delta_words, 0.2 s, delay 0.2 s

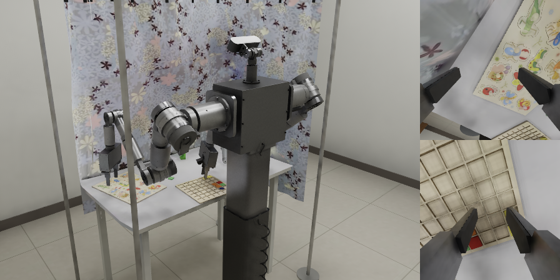R -29 818 1727, -18 98 0, -30 -5 95, 35. L -460 768 1569, -3 100 1, 16 0 99, 80. Camera 868, 0 34 94, 100 0 0

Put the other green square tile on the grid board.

R left 109 up 6 away 37 tipnear 1 cw 20 tipleft 7 close 1 L right 0 tipaway 0
